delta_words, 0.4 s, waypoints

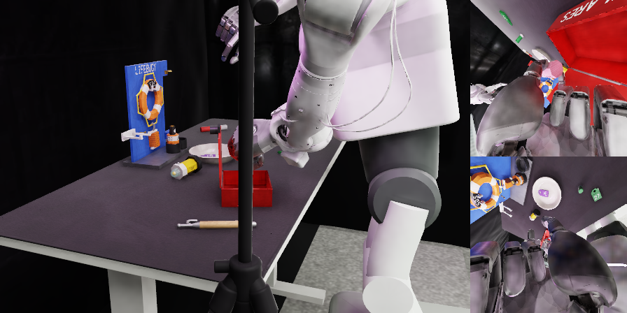R -22 94 1338, -41 91 -4, 55 28 79, 30, tips -51 -75 196, -47 -113 195, -28 -78 95, -8 -81 90, 11 -88 80. L 32 303 1022, -4 71 70, -97 14 -20, 32, tips -50 79 190, -49 122 192, -28 84 91, -7 86 85, 10 93 75. Camera 391, 0 28 96, 100 0 0

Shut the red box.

R left 1 up 1 tipaway 0 open 3t500499500i500501500 L left 12 down 16 near 60 tipnear 14 tipleft 7 close 32m500500500
